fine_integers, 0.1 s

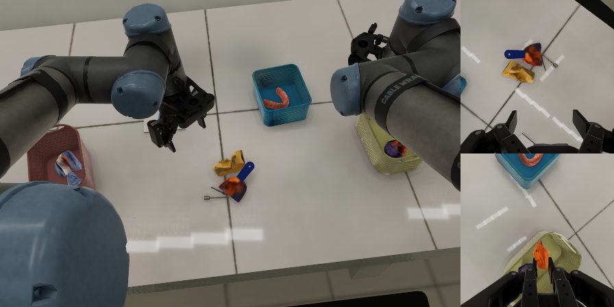R 586 -311 148, 16 -7 -98, 85 -50 17, 21. L 507 129 124, -9 -10 -99, -71 70 -1, 88. Camera 8 -11 855, 53 5 -85, 3 -100 -4
58607,-31058,14753,26017,14894,1607,2088,50696,12948,12360,11648,-27853,930,8760

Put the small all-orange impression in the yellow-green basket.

61857,-36143,9207,25549,15191,1838,20,52300,6083,9441,4874,-30805,243,8760
